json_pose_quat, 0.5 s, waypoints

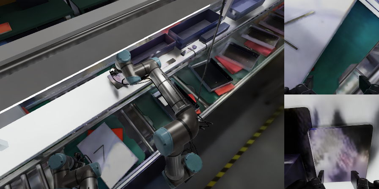R 760 -258 407, 43 -3 -90, 7 100 0, 55. L 450 307 161, 5 1 -100, -65 76 -3, 87. Camera 99 38 1269, 41 -32 -86, -61 -79 0
{"right": {"position": [0.760, -0.258, 0.407], "rotation": [0.219, 0.035, 0.975, -0.009], "gripper": 0.055}, "left": {"position": [0.450, 0.307, 0.161], "rotation": [0.024, -0.349, 0.937, -0.005], "gripper": 0.087}}

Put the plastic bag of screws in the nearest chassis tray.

{"right": {"position": [0.854, -0.250, 0.391], "rotation": [0.219, -0.006, 0.976, 0.000]}, "left": {"position": [0.459, 0.407, 0.070], "rotation": [-0.001, -0.686, 0.727, 0.001]}}
